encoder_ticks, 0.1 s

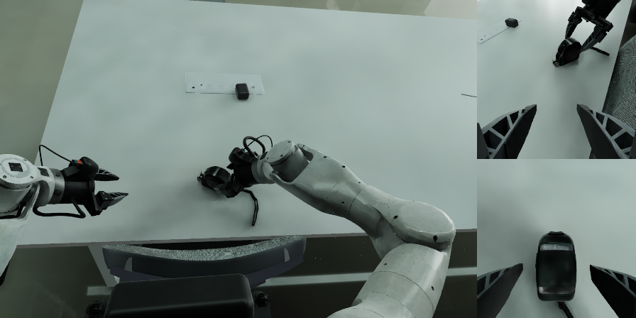R joints -19 -42 -5 -81 59 23 23, 517 -113 67, 33 55 -77, 86 -51 1, 79. L joints 79 -48 -84 -104 -4 39 -67, 438 166 157, 36 -67 -65, -88 -47 0, 49. Camera -3 -5 913, 57 -15 -81, -8 -99 12
1830,1571,1987,1129,2716,2312,2311,79,2949,1501,1090,864,1998,2487,1287,49

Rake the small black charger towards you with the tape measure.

1823,1554,1985,1145,2715,2306,2306,80,2949,1501,1090,864,1998,2487,1287,48
